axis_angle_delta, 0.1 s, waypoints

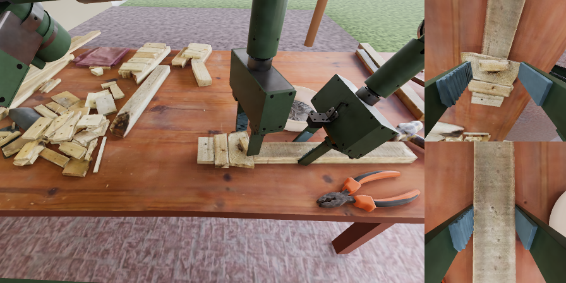R 449 -184 16, -1 43 -90, 100 4 1, 48. L 440 -55 62, -1 0 -100, -97 -26 1, 66. Base. Head 2 45. Camera 139 4 351, 70 3 -71, 4 -100 0

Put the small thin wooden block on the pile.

right position: -0.2 -0.2 -0.2; rotation: -0.14 0.90 0.41 0.5; gripper: 0.3
left position: 0.0 0.0 -2.0; gripper: 6.6
base: 0.0 0.0 0.1
head: 0.0 -0.2
